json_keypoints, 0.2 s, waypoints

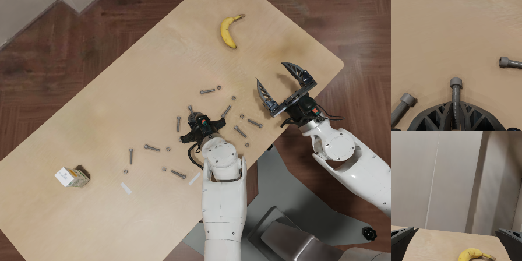R 504 -234 182, 99 -9 11, -10 -98 16, 79. L 605 -25 12, 75 -26 -61, -33 -94 -1, 7. Camera 409 138 892, 17 -15 -97, -69 -73 -1
{"right": {"points": [384.7, -223.2, 169.7, 508.7, -184.9, 174.4, 498.5, -282.3, 190.6]}, "left": {"points": [515.7, 5.7, 85.6, 601.0, -37.8, 12.1, 609.8, -12.8, 12.3]}}

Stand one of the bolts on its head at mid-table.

{"left": {"points": [514.2, 5.5, 99.6, 600.1, -35.0, 25.6, 607.6, -16.3, 26.7]}}
